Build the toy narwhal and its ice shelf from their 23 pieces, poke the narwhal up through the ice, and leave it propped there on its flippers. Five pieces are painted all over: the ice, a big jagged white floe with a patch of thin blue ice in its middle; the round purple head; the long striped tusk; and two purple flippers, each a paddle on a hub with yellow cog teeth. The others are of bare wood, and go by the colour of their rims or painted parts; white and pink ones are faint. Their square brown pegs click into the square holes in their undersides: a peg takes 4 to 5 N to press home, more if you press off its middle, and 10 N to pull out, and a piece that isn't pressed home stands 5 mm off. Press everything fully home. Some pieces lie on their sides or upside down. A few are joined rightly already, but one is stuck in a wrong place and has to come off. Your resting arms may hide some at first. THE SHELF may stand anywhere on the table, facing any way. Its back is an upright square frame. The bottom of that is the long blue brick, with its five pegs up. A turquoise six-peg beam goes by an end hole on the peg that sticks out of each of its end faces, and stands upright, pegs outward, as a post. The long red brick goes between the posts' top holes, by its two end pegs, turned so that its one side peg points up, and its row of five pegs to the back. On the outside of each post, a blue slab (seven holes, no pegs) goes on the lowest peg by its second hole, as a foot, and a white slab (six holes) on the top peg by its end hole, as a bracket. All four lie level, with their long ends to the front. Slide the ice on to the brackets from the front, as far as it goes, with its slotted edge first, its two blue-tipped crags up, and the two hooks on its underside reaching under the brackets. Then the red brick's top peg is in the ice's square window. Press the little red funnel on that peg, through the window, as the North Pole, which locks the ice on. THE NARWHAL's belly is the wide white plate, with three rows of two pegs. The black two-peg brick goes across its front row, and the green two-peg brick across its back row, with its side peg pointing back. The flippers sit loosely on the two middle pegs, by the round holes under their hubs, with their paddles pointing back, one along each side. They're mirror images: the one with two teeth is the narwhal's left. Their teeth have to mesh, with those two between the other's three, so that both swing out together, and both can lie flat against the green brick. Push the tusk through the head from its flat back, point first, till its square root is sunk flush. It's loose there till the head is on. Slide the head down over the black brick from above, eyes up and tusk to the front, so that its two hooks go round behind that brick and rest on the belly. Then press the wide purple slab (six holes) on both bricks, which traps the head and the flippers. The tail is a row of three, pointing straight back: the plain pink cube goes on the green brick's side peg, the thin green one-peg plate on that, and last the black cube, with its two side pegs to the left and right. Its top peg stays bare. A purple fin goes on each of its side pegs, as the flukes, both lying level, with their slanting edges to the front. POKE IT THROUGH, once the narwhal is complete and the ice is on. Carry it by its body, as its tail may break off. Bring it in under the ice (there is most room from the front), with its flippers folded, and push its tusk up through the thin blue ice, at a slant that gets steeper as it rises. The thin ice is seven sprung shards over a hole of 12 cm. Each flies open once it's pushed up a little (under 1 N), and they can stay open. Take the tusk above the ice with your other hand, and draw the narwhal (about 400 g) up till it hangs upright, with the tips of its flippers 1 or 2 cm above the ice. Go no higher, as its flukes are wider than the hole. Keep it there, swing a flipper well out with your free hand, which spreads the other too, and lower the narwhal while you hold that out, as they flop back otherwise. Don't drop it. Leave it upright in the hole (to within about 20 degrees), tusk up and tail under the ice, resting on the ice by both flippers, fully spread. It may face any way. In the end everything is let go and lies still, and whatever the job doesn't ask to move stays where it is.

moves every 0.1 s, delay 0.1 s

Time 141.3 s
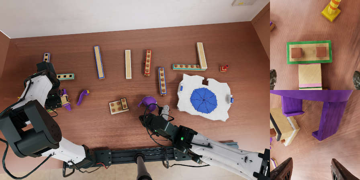C571 R511686277441571539559570461046 L392685299454587482463500593087

L486515484499491501500
L488512489499495501500
L489511493499498501500
L488513492498500501500
